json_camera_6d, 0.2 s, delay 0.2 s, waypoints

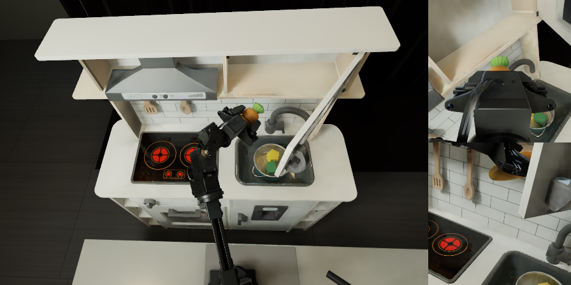R 74 -54 560, 62 -49 62, 69 71 -13, 36. Camera 797, -7 -50 -86
{"arm": {"position": [0.074, -0.054, 0.560], "rotation": [0.371, -0.510, -0.776, 0.692, 0.709, -0.135], "gripper": 0.036}}

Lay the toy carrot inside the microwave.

{"arm": {"position": [0.151, -0.113, 0.543], "rotation": [0.371, -0.425, -0.825, 0.629, 0.769, -0.113], "gripper": 0.000}}
